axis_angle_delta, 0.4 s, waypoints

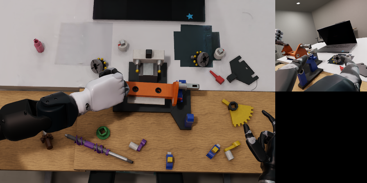R 423 -287 145, 74 65 18, 67 -70 -24, 65, tips 11 82 166, 13 162 178, -5 101 117, -19 108 113, -38 117 111. L 485 97 175, 68 11 -72, 8 -99 -8, 48, tips 9 96 159, 11 165 162, 26 113 111, 34 109 111, 57 108 108. Camera 119 -9 1117, 35 3 -94, 10 -100 0

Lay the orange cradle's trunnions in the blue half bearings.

left position: 0.2 0.0 0.5; rotation: -0.79 -0.61 0.05 1.0; gripper: 3.0; thumb: 0.0 0.0 0.0; index: 0.0 0.0 0.0
